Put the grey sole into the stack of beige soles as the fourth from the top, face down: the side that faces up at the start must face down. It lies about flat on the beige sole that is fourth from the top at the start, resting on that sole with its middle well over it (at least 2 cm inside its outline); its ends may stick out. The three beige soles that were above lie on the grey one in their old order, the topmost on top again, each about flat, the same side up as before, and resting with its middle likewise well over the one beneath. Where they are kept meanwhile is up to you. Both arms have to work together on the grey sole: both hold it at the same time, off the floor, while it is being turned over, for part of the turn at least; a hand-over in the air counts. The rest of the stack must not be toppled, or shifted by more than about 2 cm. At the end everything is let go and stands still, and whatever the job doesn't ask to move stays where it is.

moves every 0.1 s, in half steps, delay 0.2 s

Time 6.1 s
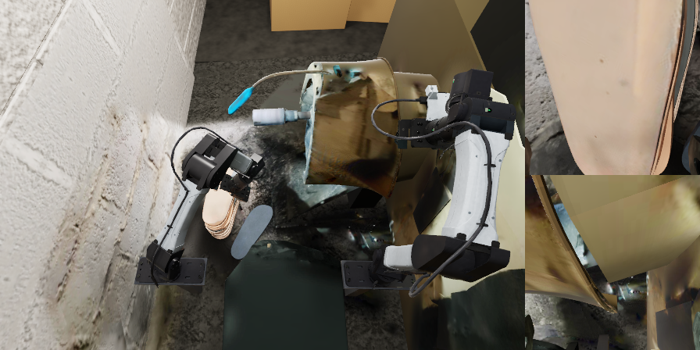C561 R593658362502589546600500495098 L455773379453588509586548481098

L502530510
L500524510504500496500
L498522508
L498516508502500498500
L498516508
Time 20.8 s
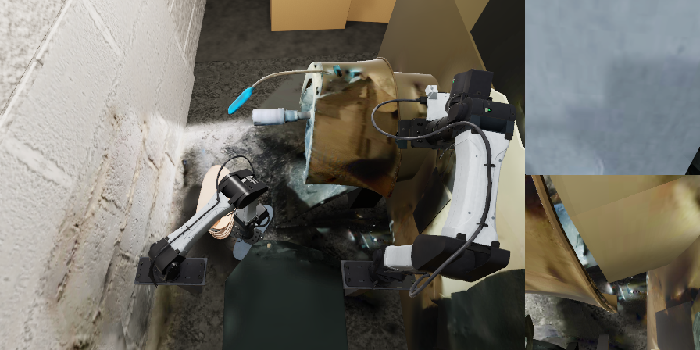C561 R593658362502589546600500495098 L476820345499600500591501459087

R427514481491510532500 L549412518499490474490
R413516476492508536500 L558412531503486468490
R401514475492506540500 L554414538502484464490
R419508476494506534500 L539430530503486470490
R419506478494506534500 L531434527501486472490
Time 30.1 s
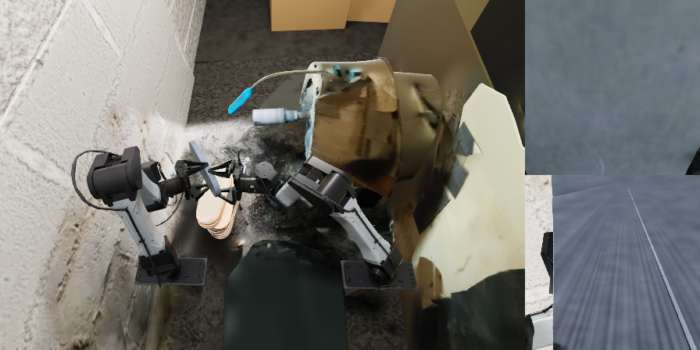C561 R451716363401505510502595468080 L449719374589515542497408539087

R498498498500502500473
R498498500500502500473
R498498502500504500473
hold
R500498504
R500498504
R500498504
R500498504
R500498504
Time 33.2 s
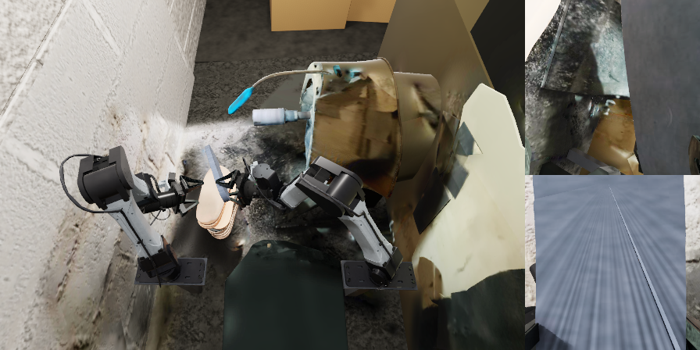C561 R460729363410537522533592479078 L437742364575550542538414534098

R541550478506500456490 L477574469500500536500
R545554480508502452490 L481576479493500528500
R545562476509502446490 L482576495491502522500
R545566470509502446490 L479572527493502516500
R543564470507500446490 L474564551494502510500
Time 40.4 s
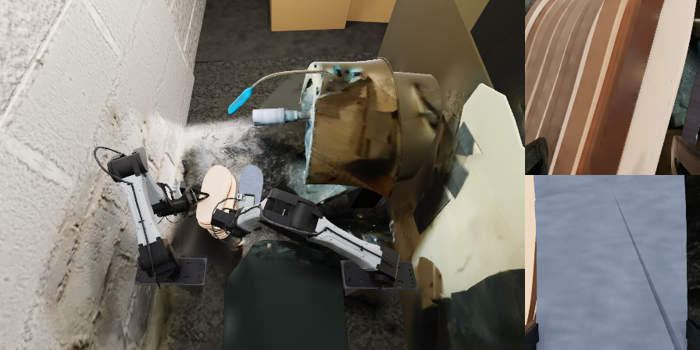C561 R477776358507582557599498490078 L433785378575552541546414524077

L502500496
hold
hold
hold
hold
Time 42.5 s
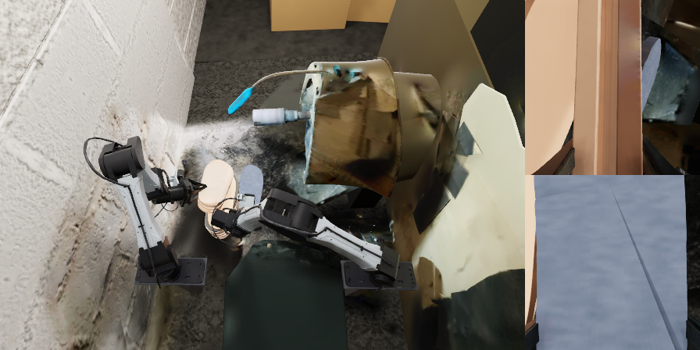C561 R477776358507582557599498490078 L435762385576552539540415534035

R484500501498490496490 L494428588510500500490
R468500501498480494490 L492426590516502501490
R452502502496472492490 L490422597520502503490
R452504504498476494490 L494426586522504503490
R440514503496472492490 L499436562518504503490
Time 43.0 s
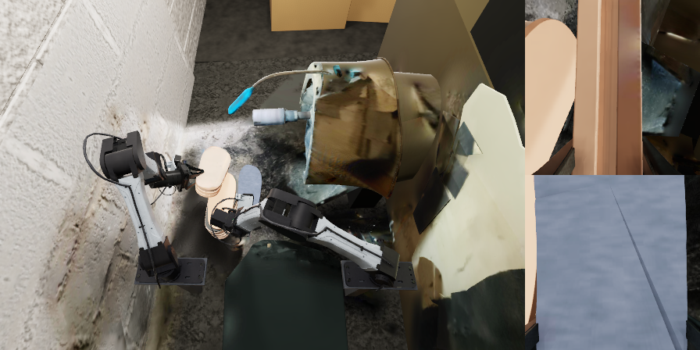C561 R474775359505582557600498495078 L432756398576551540540414533035

R442530497495468488490 L504448536512504501490
R444542495493468486490 L507456524510504502490
R455546490493472488490 L507456526512504501490
R448534492496476496490 L509452526512504499490
R444522495498478502490 L511450526514506497490
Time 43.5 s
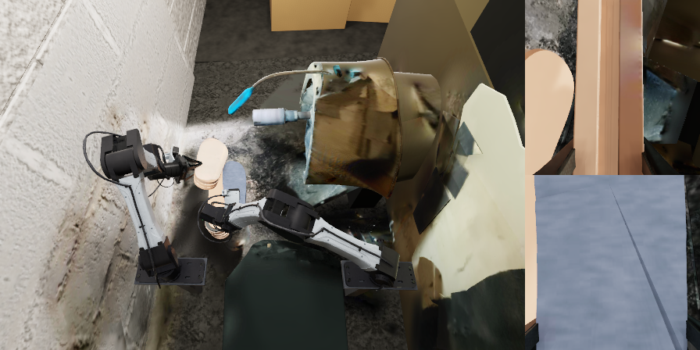C561 R464774361500582557600495507078 L430755403575552542542415532034

R440518495498480506490 L513450525514506497490
R442518495500480508490 L513458519514506495490
R460526494500486504490 L506478510508502498490
R478538493498490500490 L494494504
R484544495498492498490 L490504502
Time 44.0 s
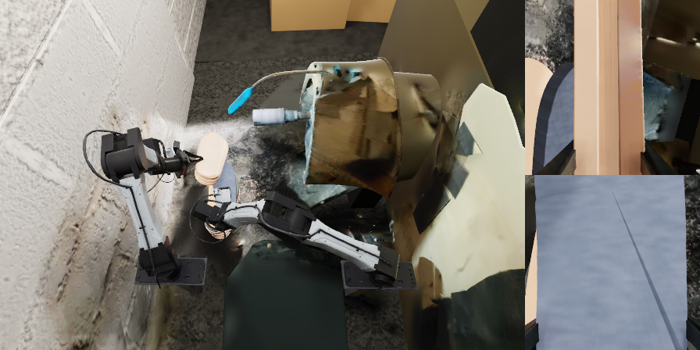C561 R455771362492582557599499516078 L433748406577548542541413526033

R486542495498494498490 L492504502
R488538495498494498490 L494506502
R494538494498496498490 L494506500
R500538492498496496490 L494506498
R502540490498496496490 L496506496
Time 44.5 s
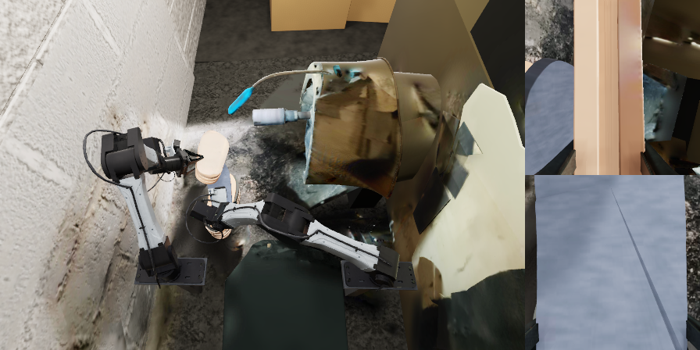C561 R452771363490581557598500518078 L433747407577548543541412525033

R504540490498496496490 L496508496
R502540492498496496490 L496506496
R502536492 L496506498
R500524494 L496504498
R494504496 L498504498
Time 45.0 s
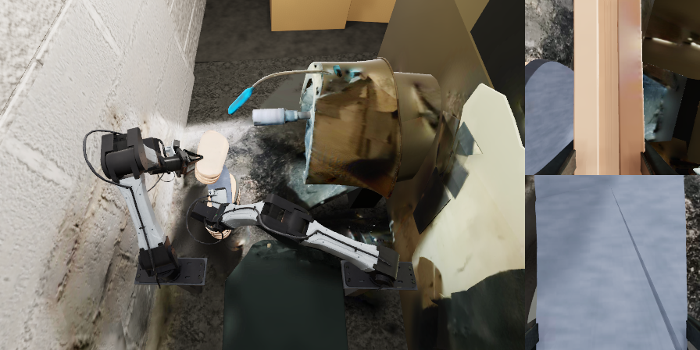C561 R453776362491582557598498519078 L433748406577548543541412525033

R490490502 L500504498
R492490504
R494490504
R496492504
R498492502
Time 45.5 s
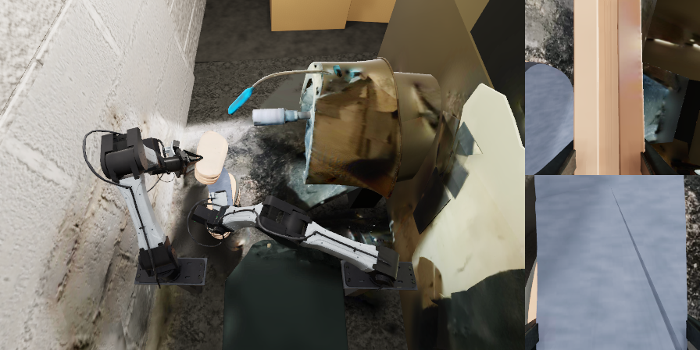C561 R453777362490582556598498520078 L432748406576549543542413526033

R498494502
R500494502
R500494502
R500496502
R500496502
R500496502
R500496502
R500496502
R500496502
R500496500
R500496500
R492524498
R486552495
R488564495
R511584487498500492490
R531580481495500488490
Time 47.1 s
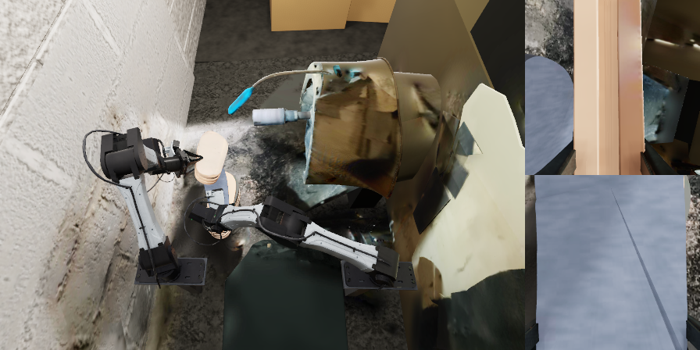C561 R447776364486580558598503520078 L432748406576549543542413526033

R527560485496502490490
R517544487498502494490
R516542489
R516544489498502494521
R520544489498500494521
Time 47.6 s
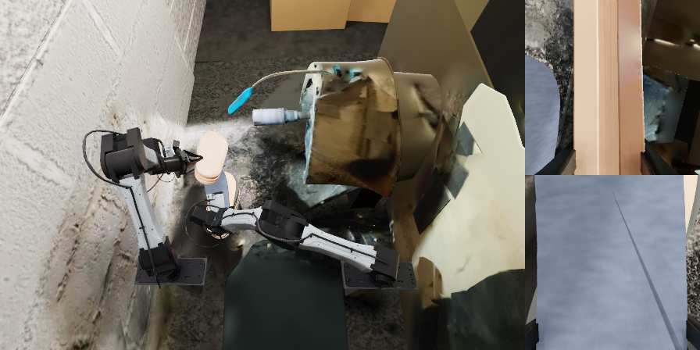C561 R449782363488581557598501520078 L432748406576549543542413526033

R521532483498502494518
R527522477498504494500
R519496471498502498500
R503458468502500504500
R475416471507498516500
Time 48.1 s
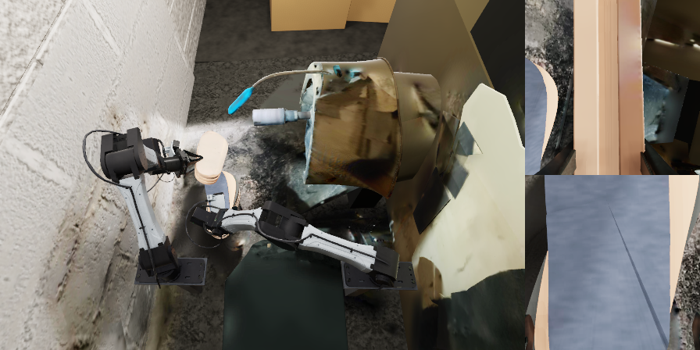C561 R451785361490582556598499519098 L432748406576549543542413526033

R465418484507500518500
R502436490505500512500
R550466492
R588490488500502492500
R588486488 L502498500510502498490
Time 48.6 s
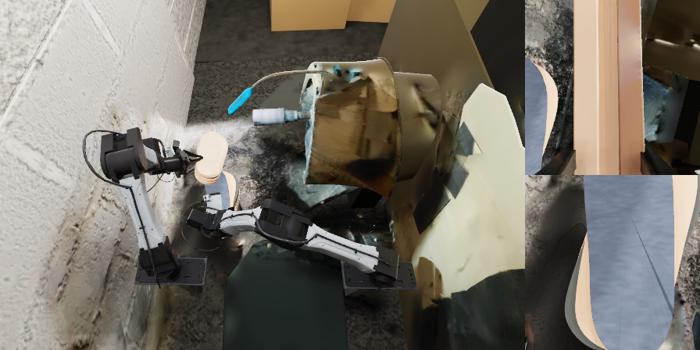C561 R452771355484581557598504522098 L432748406576549543542413526033

R578472496 L502496500520504497490
R572466503502502502500 L504494502526504495490
R568464507502502502500 L507506480524506491490
R572472503500502498500 L512520457521506487490
R584480496498502494500 L515536435517506483490
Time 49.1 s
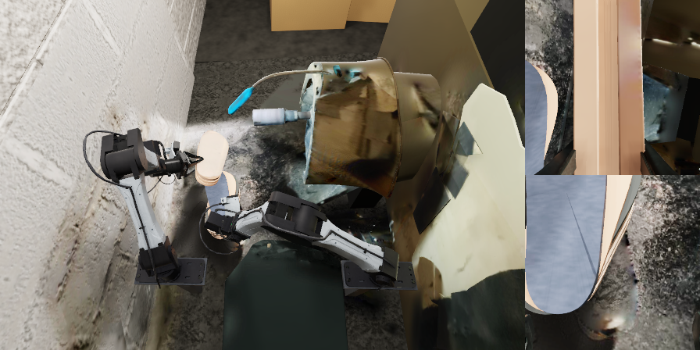C561 R466767353487581557598501521098 L433748405576546546542411519033

R572490495498502492500 L513538441513504485490
R544498498 L513536443513504485490
R520504499 L513530445517506487490
R516508499 L513530441519506485490
R516508499 L512524449515506487490
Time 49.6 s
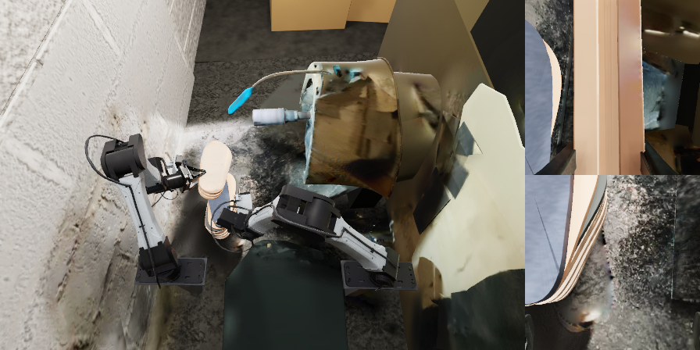C561 R476763353489582557598500520098 L436756391580538547535407514033

R518508497 L512524455509504488490
R518510497 L510518463505502488490
R516508499 L508518466503502488490
R510504502 L510520463499502488490
R504500502 L509518468497502488490
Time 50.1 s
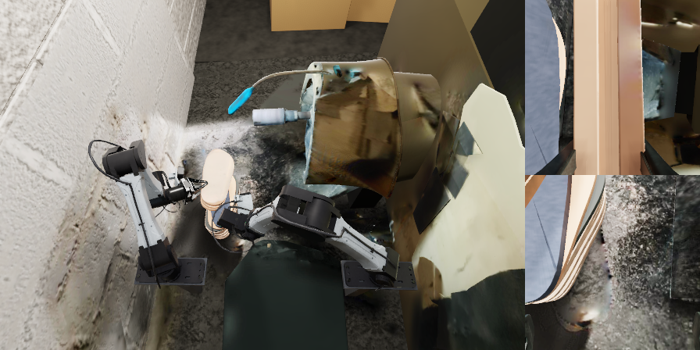C561 R477764352490582556598498520098 L438761384582533547531406512033

L509514470498502490490
L507512472498502490490
L507512472498500490490
L509514472498500490490
L509514472496502490490
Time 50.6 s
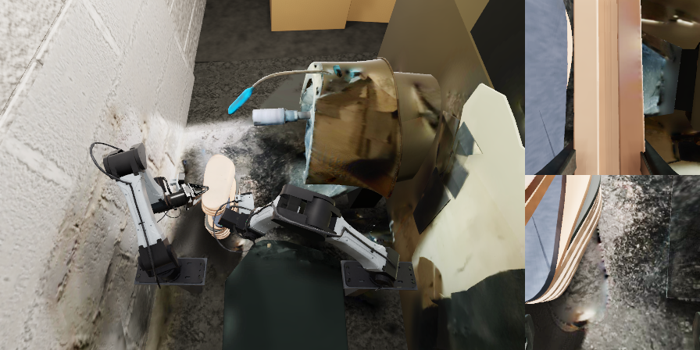C561 R478764353490582556598498520098 L438764380582533547529405514033

L509510476496502490490
L507506482498502490490
L505504484498502490490
L505504484498502490490
L505502486498502490490
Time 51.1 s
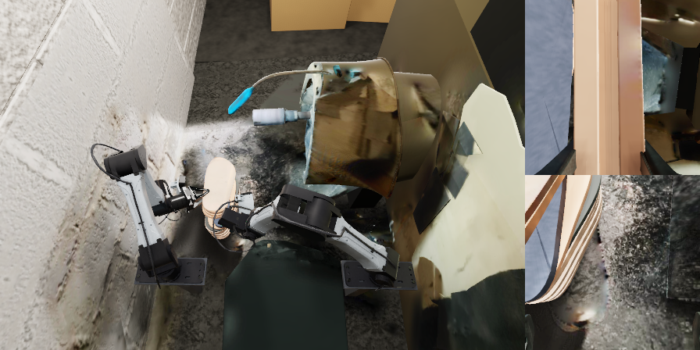C561 R478763353490582556598498520098 L439765378582533546529405515033

L505504486498502490490
L505504488498500492490
L504502492
L502498498
L500496500
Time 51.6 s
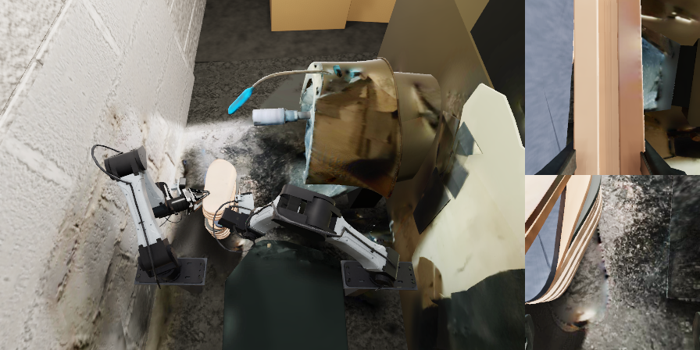C561 R478763353490582556598498520098 L439766376584530546526405516033

hold
hold
hold
hold
hold
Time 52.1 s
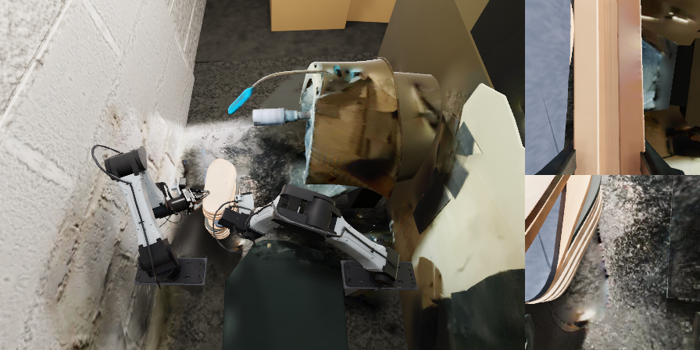C561 R478763353490582556598498520098 L439765377584529546525404515033

hold
L492528500496500504506
L484556501494500508500
L484570499491500514514
L486570499489500523505
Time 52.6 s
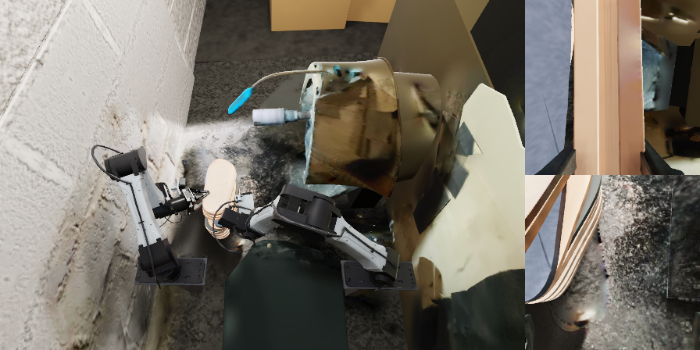C561 R478764353490582556598498520098 L438768377584529546525404516033

L494564494487500525506
L496566492483498527500
L502564490483500525506
L505558488483500521500
L507542486485502517521
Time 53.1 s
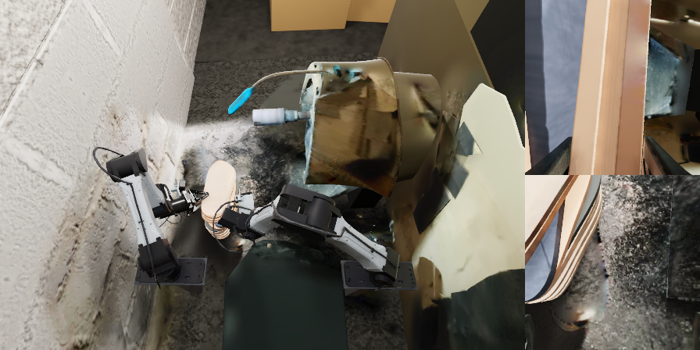C561 R478764353490582556598498520098 L436775378581536546531407518044

L507530484485502515520
L495532482481500517515
L483536483477498523505
L468524491473494527508
L456510500472490533506
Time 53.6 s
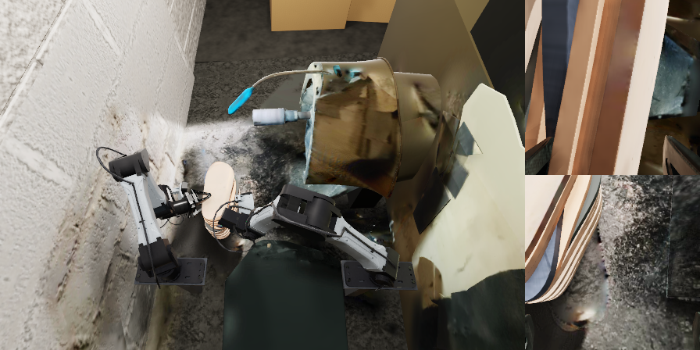C561 R478764353490582556598498520098 L437779376580542542535409524070

L458464506474490533510
L466430504474492533507
L478400507483494531512
L485388517493496530508
L488434511493496524505
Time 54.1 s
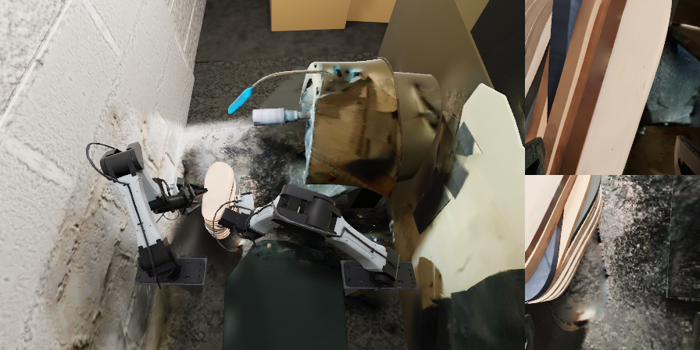C561 R478764353490582556598498520098 L432767378573553542543415531084

L492478502489498519500
L493518486483496513500
L495528480480496511500
L493526486485496513500
L493524488485498513500
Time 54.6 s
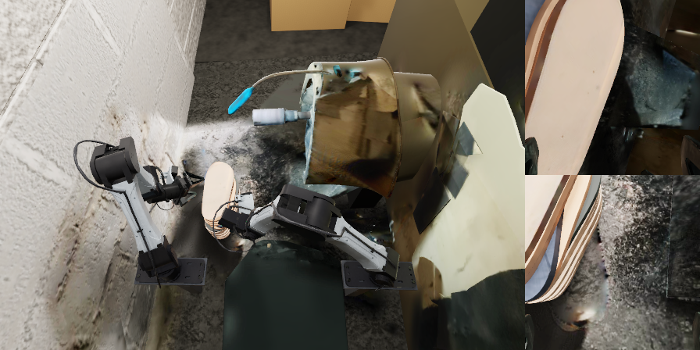C561 R478764353490582556598498520098 L432756381570555544547417528089

L496522490489498513500
L496516492492498510500
L494510498496498506500
L496504500
hold
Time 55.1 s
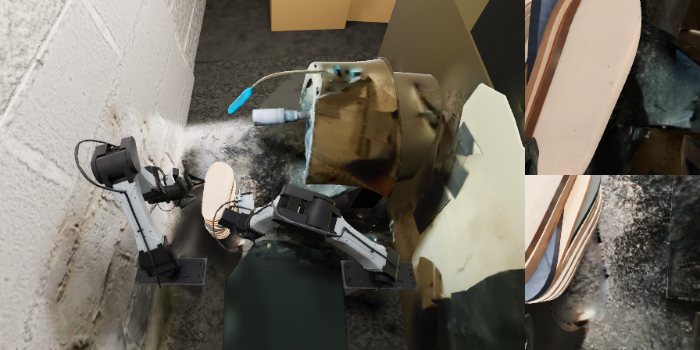C561 R478764353490582556598498520098 L431759379567561542551421534089

hold
hold
hold
hold
hold
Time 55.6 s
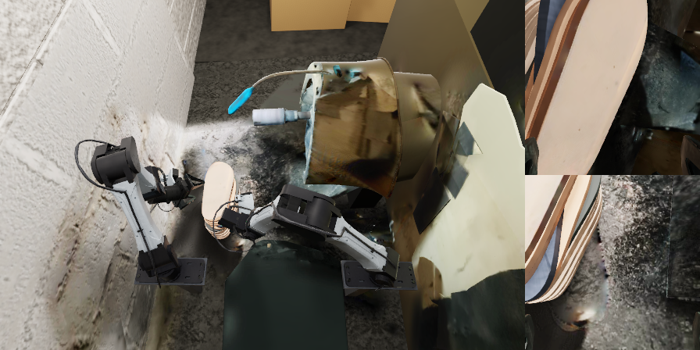C561 R478764353490582556598498520098 L431759379566562541551422535089

hold
hold
hold
hold
hold
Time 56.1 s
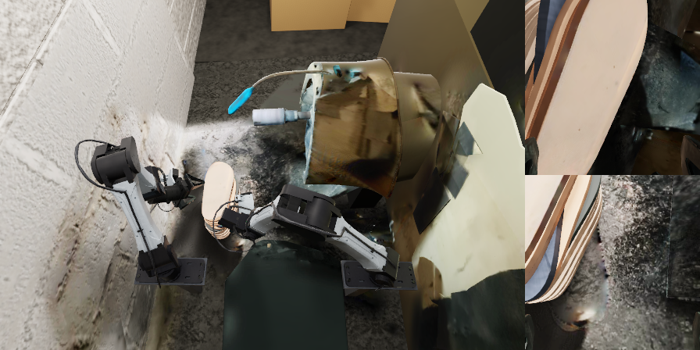C561 R478764353490582556598498520098 L431759379566562541551422535089

hold
hold
hold
hold
hold
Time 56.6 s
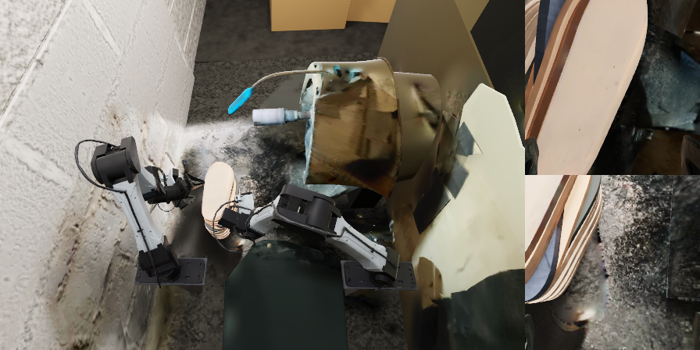C561 R478764353490582556598498520098 L431759379567562541551422535089

done
